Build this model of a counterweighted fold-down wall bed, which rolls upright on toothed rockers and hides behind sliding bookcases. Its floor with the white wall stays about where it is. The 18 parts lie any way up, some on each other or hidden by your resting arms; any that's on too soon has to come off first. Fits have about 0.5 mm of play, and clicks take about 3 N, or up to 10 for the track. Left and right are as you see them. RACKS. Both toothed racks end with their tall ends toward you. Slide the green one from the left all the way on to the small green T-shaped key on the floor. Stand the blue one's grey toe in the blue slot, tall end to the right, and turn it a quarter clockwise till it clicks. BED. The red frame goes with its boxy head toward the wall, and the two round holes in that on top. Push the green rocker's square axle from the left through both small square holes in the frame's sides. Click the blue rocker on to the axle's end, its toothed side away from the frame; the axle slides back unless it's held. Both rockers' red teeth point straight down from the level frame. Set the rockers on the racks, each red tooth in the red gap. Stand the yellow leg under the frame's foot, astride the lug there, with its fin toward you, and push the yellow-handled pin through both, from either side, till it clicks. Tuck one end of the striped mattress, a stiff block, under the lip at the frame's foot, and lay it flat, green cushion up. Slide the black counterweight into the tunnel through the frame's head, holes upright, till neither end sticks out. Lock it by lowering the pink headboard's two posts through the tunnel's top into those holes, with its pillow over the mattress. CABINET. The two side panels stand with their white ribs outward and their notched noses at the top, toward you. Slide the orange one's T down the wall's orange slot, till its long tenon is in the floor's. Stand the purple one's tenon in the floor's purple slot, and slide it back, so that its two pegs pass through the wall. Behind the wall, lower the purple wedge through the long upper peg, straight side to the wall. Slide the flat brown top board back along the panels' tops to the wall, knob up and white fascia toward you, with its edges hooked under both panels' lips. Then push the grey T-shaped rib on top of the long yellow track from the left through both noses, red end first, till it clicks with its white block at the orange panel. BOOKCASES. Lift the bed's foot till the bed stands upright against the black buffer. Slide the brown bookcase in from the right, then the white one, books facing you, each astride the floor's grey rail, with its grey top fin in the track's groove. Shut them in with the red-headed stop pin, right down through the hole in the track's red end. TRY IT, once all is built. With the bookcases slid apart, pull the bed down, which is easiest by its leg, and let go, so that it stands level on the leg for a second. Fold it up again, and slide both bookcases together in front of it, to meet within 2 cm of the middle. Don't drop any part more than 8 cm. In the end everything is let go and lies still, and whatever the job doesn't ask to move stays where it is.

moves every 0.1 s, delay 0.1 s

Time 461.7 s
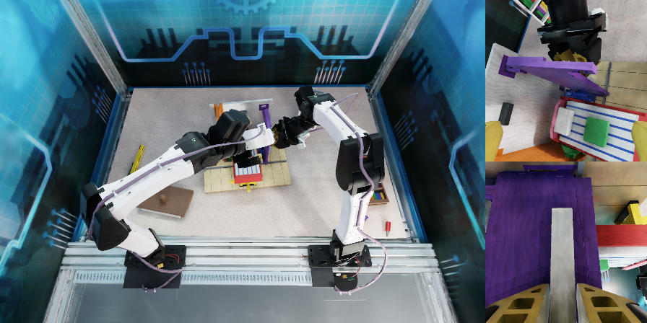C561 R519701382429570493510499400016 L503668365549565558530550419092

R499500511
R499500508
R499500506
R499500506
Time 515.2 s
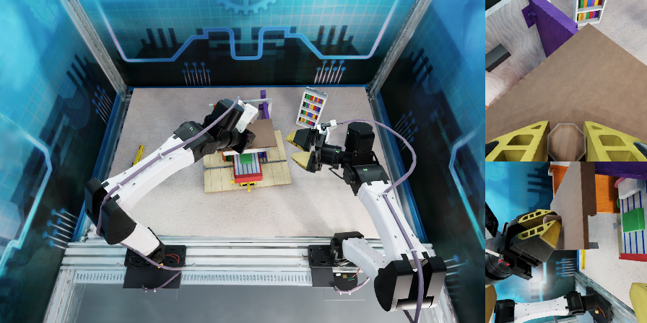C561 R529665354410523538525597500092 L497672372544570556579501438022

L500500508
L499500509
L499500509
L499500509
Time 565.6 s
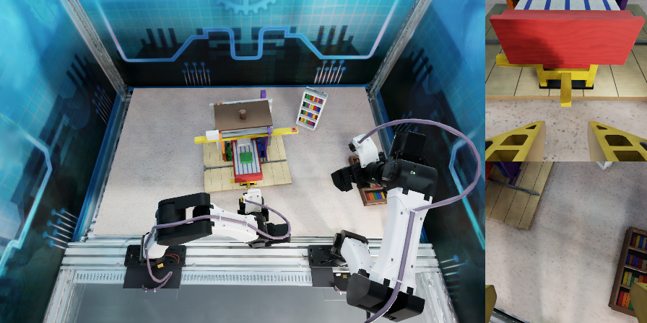C561 R572673340476581553591500541092 L499723339490542590599498512028

L498499500506501504500
L496499500506501506500
L495499500506501506500
L495500499505501506500
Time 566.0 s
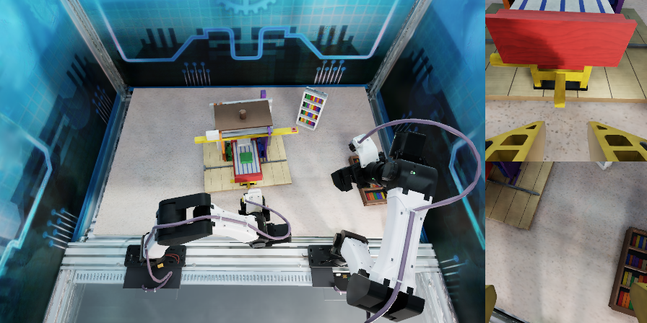C561 R572673340476581553591500541092 L500723340491541591599496512028

L496500499503500505500
L497499500502500503500
L497499500
L498498500
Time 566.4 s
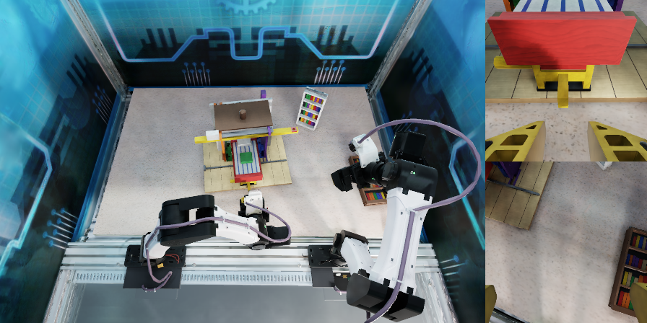C561 R572673340476581553591500541092 L499723339490537592599499511028

hold
hold
hold
hold
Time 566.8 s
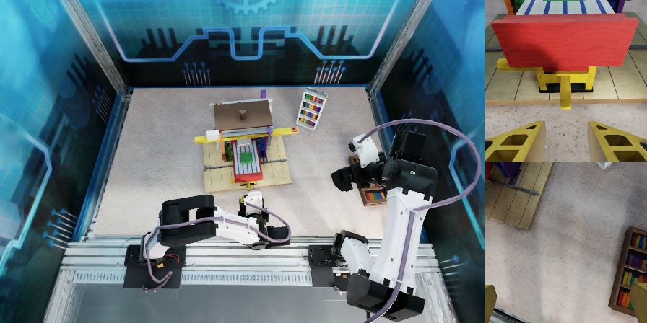C561 R572673340476581553591500541092 L499723340490536593599501511028

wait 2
L501502507
L501504514499500500500
L501506520
L501506523
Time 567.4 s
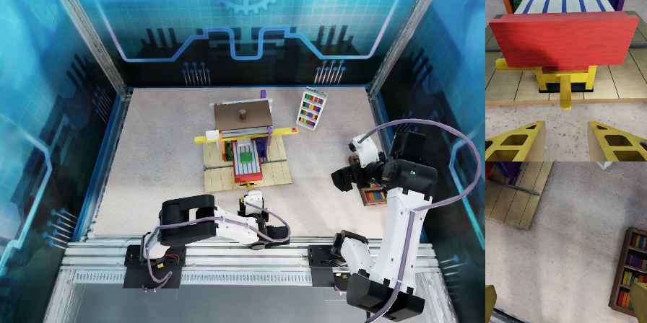C561 R572673340476581553591500541092 L498723341490536593599502511028

L502505521
L505504517499501496500
L506503514499502496500
L506502513499501496500
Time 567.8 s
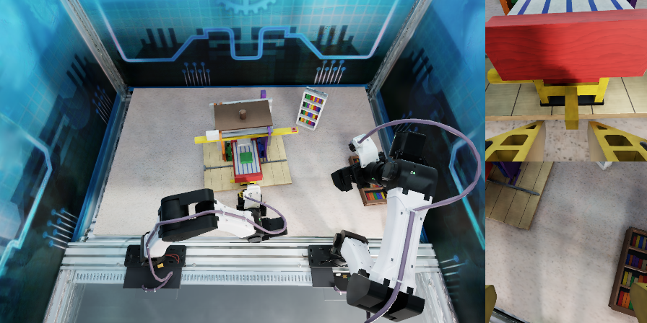C561 R572673340476581553591500541092 L497726346488536592599504511028

L506501511498501495500
L506501511498500495500
L504502511498500495500
L503503510498500495500
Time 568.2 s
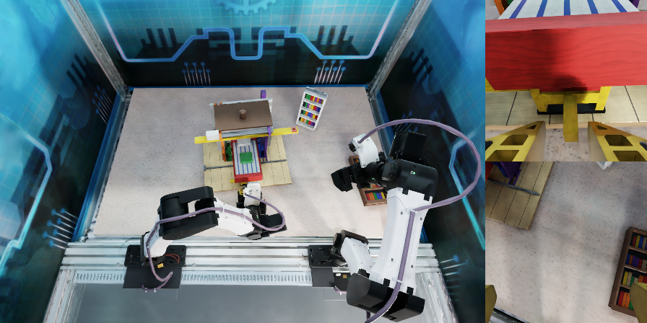C561 R572673340476581553591500541092 L497726348488536593599504511028

L503504508498500495500
L504503506498501495500
L505502504498501495500
L504502504498501496500
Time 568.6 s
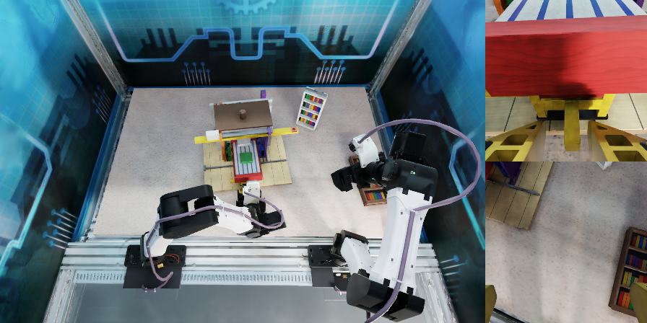C561 R572673340476581553591500541092 L496726350488535593599504512028

L505501504498500496500
L505501504498500495500
L504501503498500496500
L504501502498501497500
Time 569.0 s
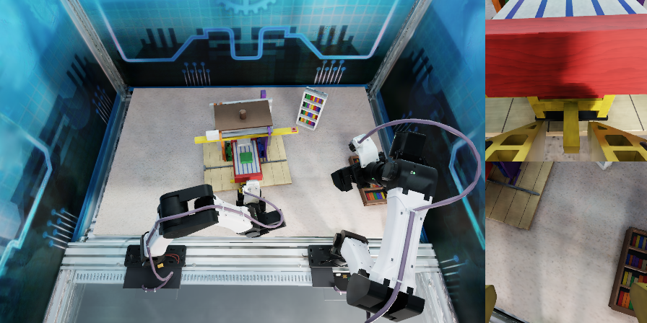C561 R572673340476581553591500541092 L497727350488536592599503512028

L503500501
hold
hold
L500497500
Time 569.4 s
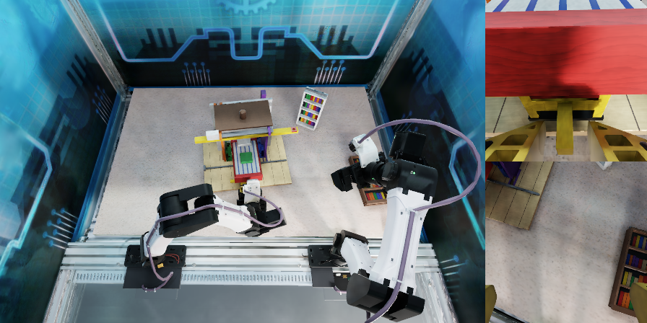C561 R572673340476581553591500541092 L498728351490538592599501511028

L499497500
L499497500
L500497500
L501497500
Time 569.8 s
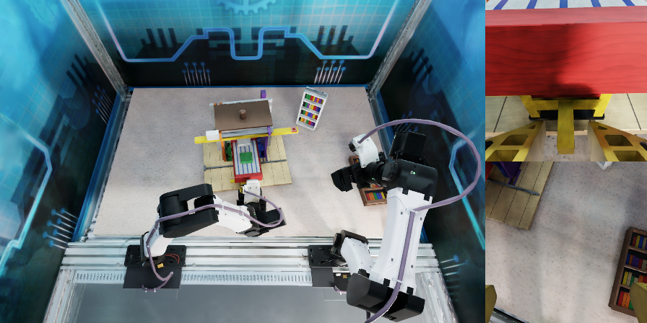C561 R572673340476581553591500541092 L497728351490538592599501511028

L501497500
L500498500
hold
hold
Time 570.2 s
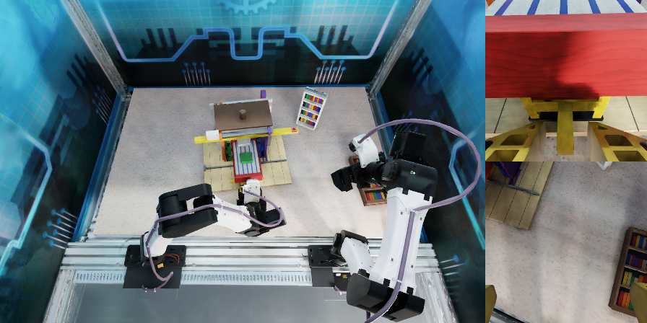C561 R572673340476581553591500541092 L498727351490538592599501511028

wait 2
L500500500500499500495
L500500500500499500495
L501500500500500500495
L501500500500500500495
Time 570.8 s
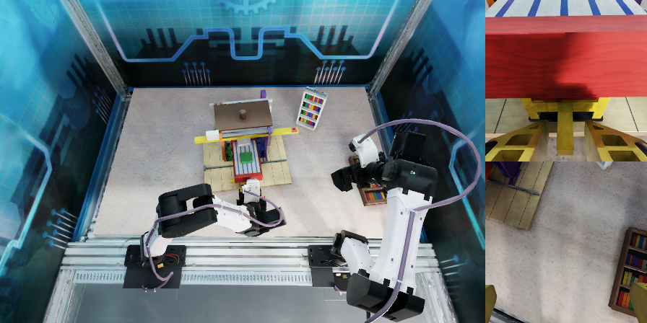C561 R572673340476581553591500541092 L498727351490538592599500511023

L501500500500500500495
L501500500500500500495
L501500500500500500495
L501500500500500500495
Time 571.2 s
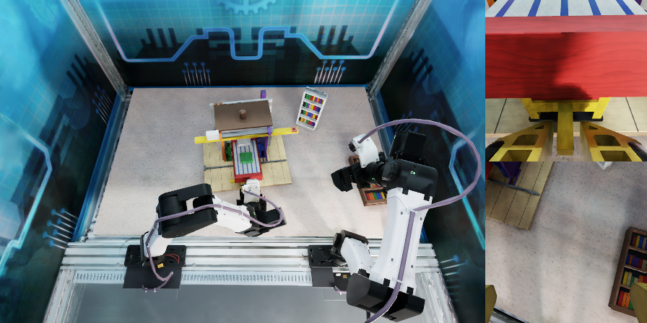C561 R572673340476581553591500541092 L498727351490538592599500511016

L501500500500500500495
L501500500500500500495
L501500500501500500495
L501500500501500500495
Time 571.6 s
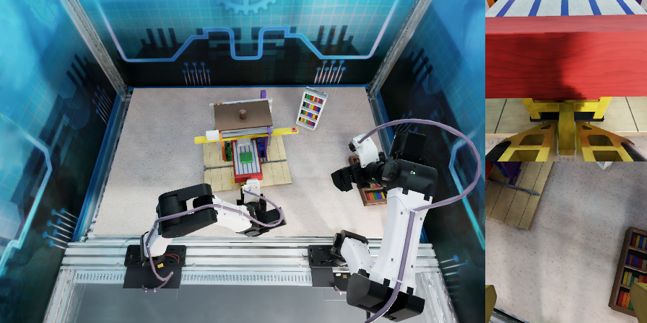C561 R572673340476581553591500541092 L498727351490538592599501511010

L501500500500500499495
L501500500501500500495
L501500500501500500509
hold
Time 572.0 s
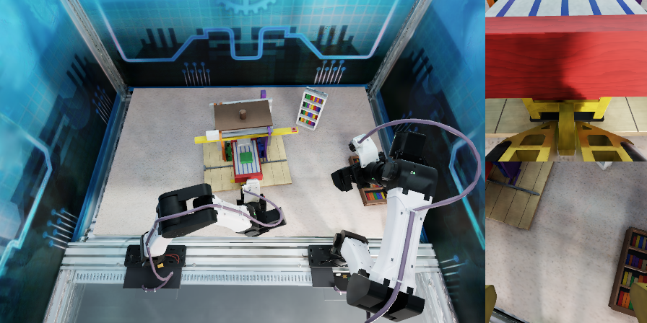C561 R572673340476581553591500541092 L498727351490538592599500511010

hold
hold
L499498500499499500500
L498495499498499501500
L498487500499500502500
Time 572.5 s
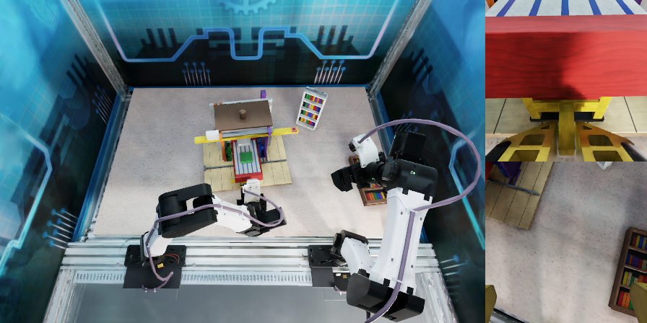C561 R572673340476581553591500541092 L498727351490538592599500511010

L497480501500500503500
L498473503502500502500
L499468505503501501500
L498467508504501502500
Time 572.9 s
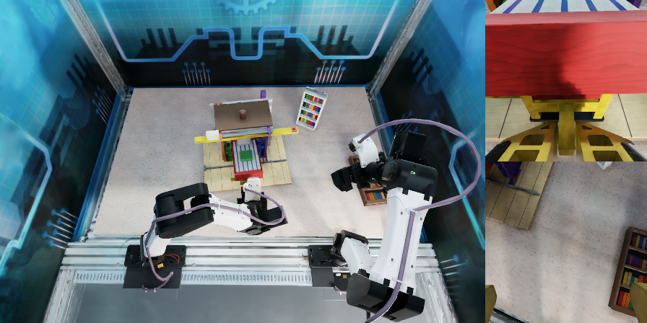C561 R572673340476581553591500541092 L498723351489538592599501512010

L498467509505501502500
L497469511505501502500
L497470512505500502500
L497469515505500501500
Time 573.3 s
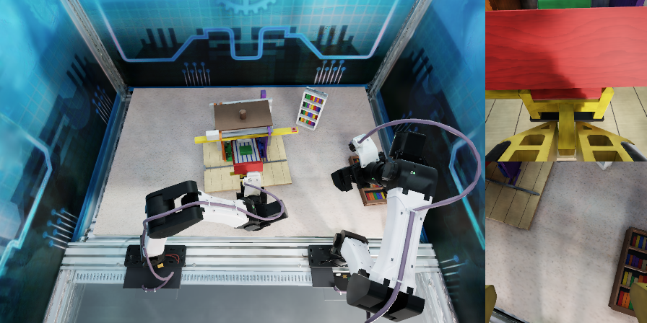C561 R572673340476581553591500541092 L497715353489535593599502511010

L498469517506500501500
L497471518506500500500
L497475517505500499500
L497483512504500500500
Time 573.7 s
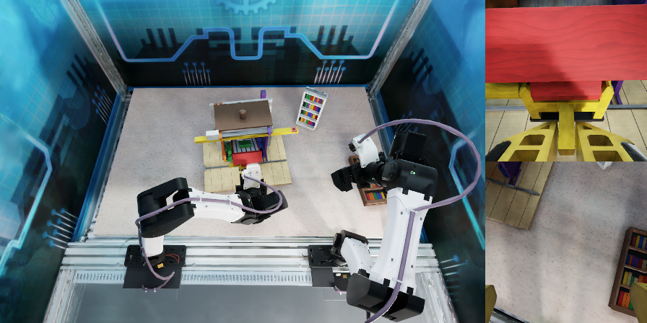C561 R572673340476581553591500541092 L497708358488531594599501512010

L498490506
L498494502
L498496501
L498496501
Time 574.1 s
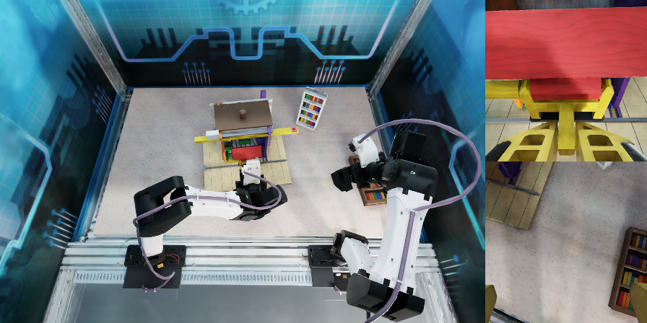C561 R572673340476581553591500541092 L497706360488529595599502512010

L498496500
L498497500
L499497500
L499498500
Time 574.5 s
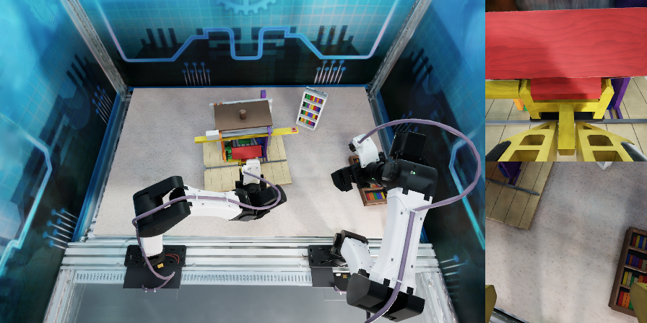C561 R572673340476581553591500541092 L497705360488528595599502512010

hold
hold
hold
hold
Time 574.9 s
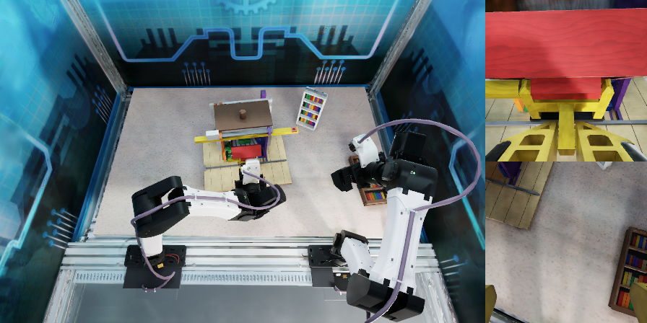C561 R572673340476581553591500541092 L496705360488528595599502512010

hold
L500495505
L500490511501501500500
L500486516502501500500
L500486518503501500500
L501487519503502501500
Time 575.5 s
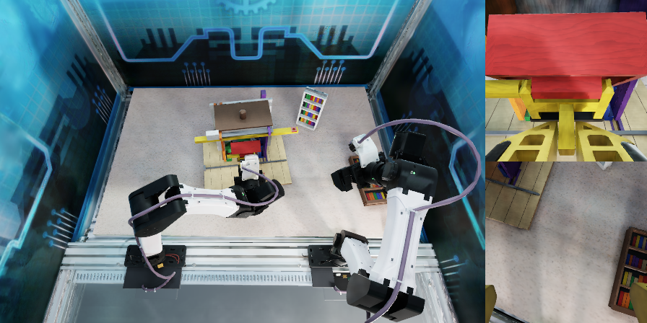C561 R572673340476581553591500541092 L496702364488527596599501512010

L501487520503502501500
L501487522503502500500
L501487523503502500500
L501489523503502500500
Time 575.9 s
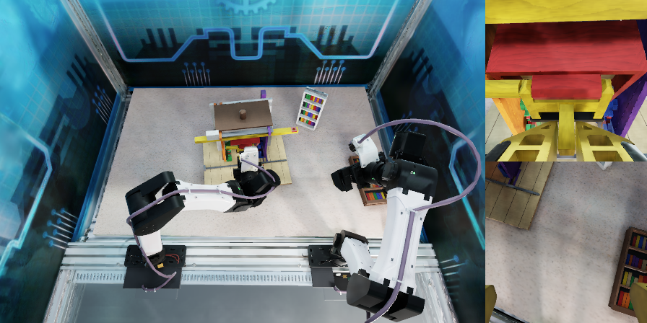C561 R572673340476581553591500541092 L495698370488524596599501512010

L501490523503502500500
L502492522503502500500
L502493521503501500500
L503495518503501499500
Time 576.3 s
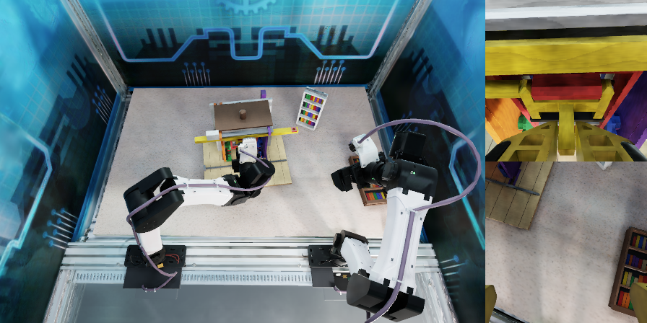C561 R572673340476581553591500541092 L494695376489522597599502511010

L503496517503500499500
L503498516503499499500
L504499513503499499500
L504499513
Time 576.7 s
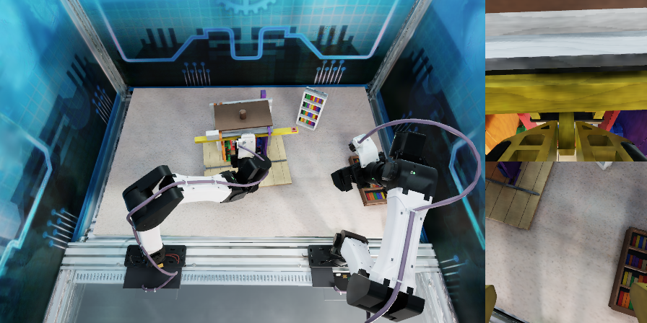C561 R572673340476581553591500541092 L493693380490521597600501510010

L504499513
L504499515
L503499516
L504499514
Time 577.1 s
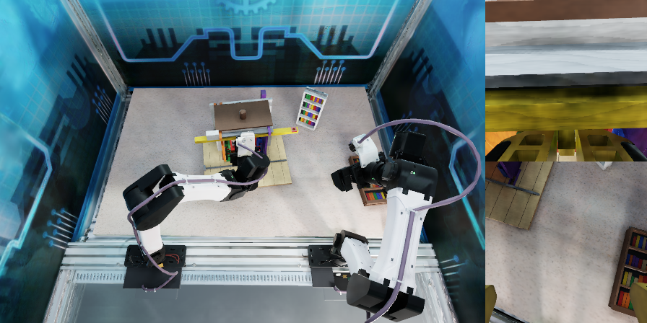C561 R572673340476581553591500541092 L493693381490520597600501510010

L504500512
L505501510
L505501509
L505501509
L505501509
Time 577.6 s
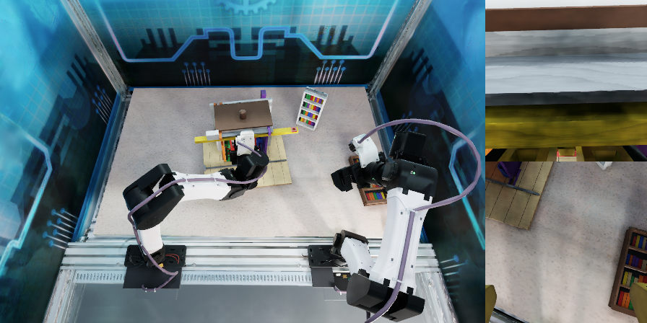C561 R572673340476581553591500541092 L493693383490520598600501510010

L504501507
L503500504
L502501501
L502501500
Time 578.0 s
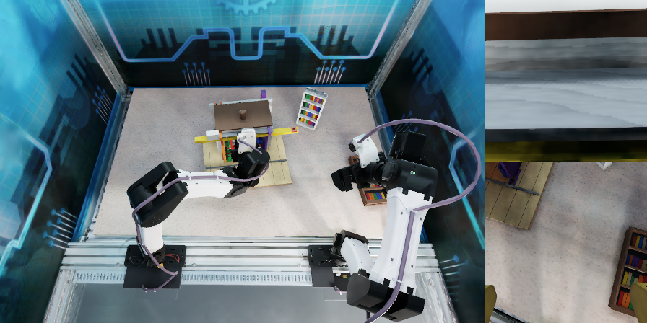C561 R572673340476581553591500541092 L493693385489519598599501511010

L502501499
L502501499
L502500499
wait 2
L501501500500500499517
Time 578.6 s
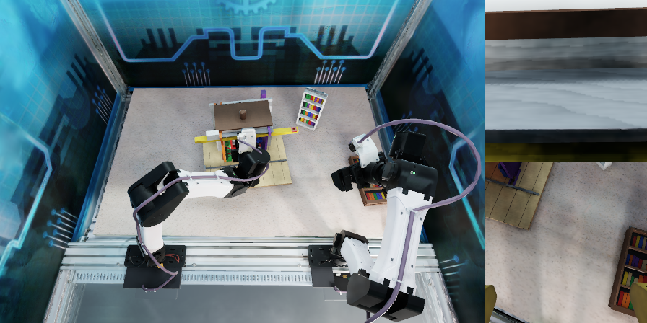C561 R572673340476581553591500541092 L493693385489519598599501511010

L501500500500500499517
L500502500499500500509
L499504499
L499505499
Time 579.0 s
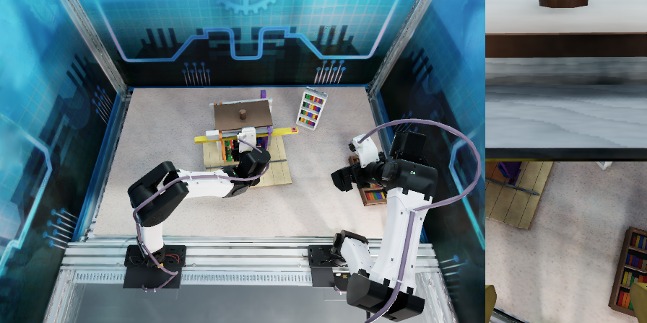C561 R572673340476581553591500541092 L494692385489518598599499512026

L499505499
L499505499
L499505499
L499504499
L499503499
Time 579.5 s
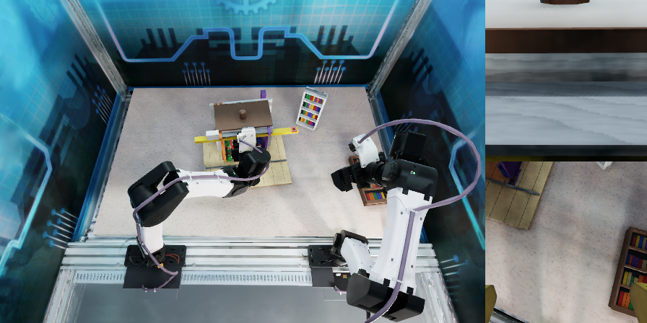C561 R572673340476581553591500541092 L494692385489518598599499512026

L500502499
hold
hold
hold
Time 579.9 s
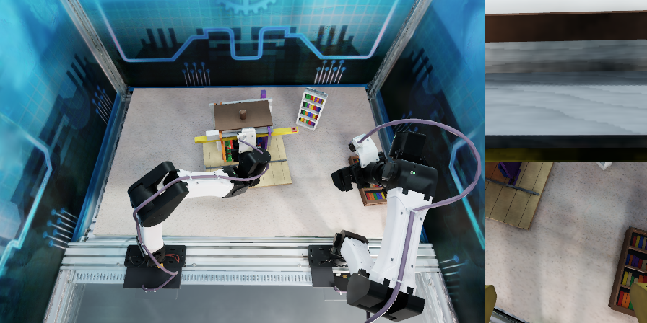C561 R572673340476581553591500541092 L493693385488519597599501512026

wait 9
R510505506494503498500 L499499493500499499500
R520510512488507497500 L499498487
R537520524478512494500 L499497478500498500500
R551527532471516492500 L499494472
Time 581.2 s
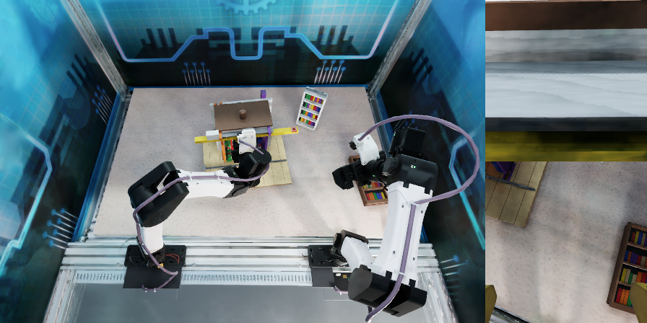C561 R575675343478585548592502539092 L494694384488520597599500512026

R560538534465518489500 L499491468500499500500
R565545530462519487500 L497488468500500499500
R562548521463517485500 L501490460497507498500
R560549514464515485500 L505494453494514498500
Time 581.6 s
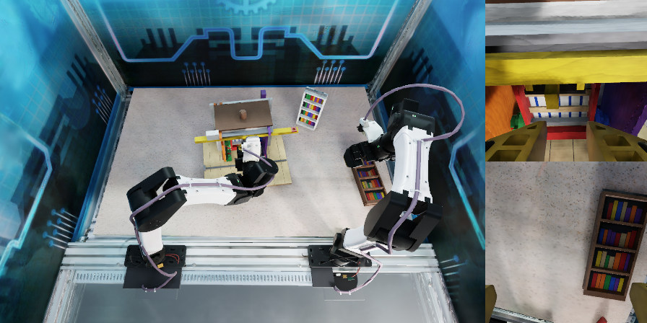C561 R593690358490598516597506524092 L497693375491521597600500509026

R550546503467512486500 L509503441487524498500
R543541498470510487500 L514511433481533497500
R529528492476507490500 L506500448477532502500
R519517491482505493500 L497487466476529507500
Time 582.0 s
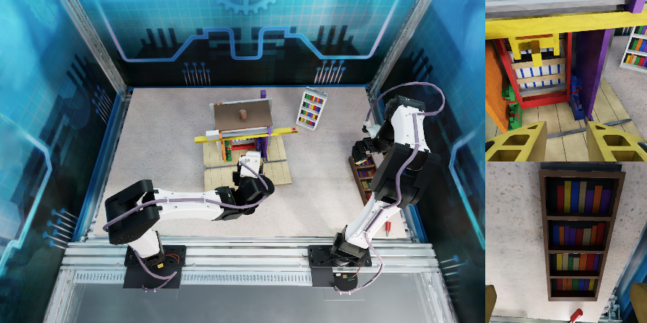C561 R608708365501599488599500513092 L501693358514532594599498486026

R510505488487503496500 L485471485479522510500
R505498486490503498500 L476461495482517512500
R502496485491502499500 L469460495484514512500
R500496485491502499500 L464464490485514513500
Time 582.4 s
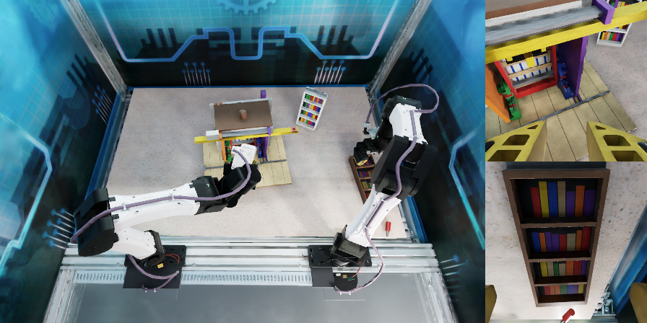C561 R612712366505598482599497511092 L497682355528549583595498469026

R500497486491502500500 L458469482485513512500
R499497486492502500500 L454470477485513511500
R499498487492502500500 L447467469485513510500
R498499489494501501500 L442464463485514508500
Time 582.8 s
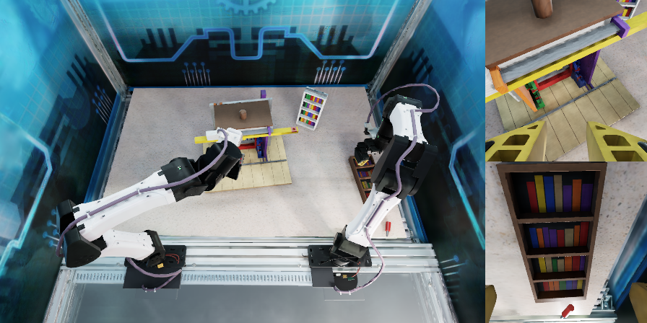C561 R612711365506598479599496510092 L485669354529561574593501462026

R498499492495501501500 L437465452485515507500
R499499496 L434467443484516506500
L426492455483513509500
L418515471483510513500
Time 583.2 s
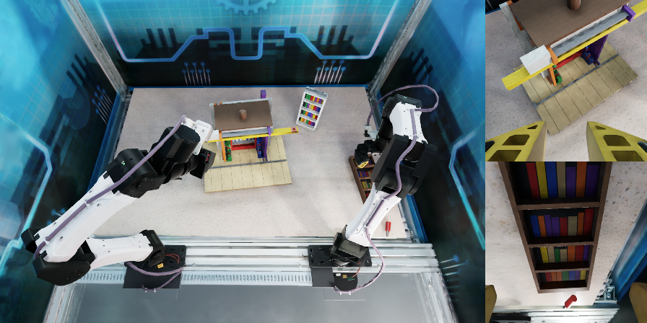C561 R612711363505596474600497509092 L465655345532569564589500455026

L418540485483507513500
L429550491485509510500
L444549488489512503500
L456539488496514498500
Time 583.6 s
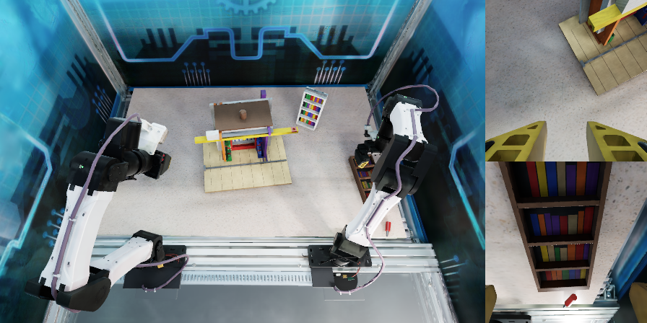C561 R612711363505596474600497509092 L432665345515583554594504467026

L474523488503514495500
L488513489506514495500
L504504492507514495500
L511501495506513496500
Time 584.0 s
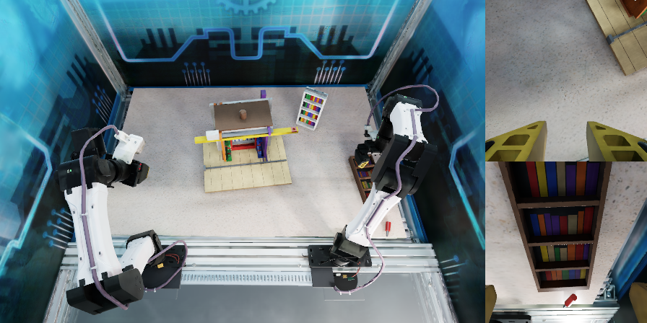C561 R612711363505596474600497509092 L417674342515585551594502467026

L514500495504510496500
L514500495503508496500
L512500495502506496500
L511500495502505496500
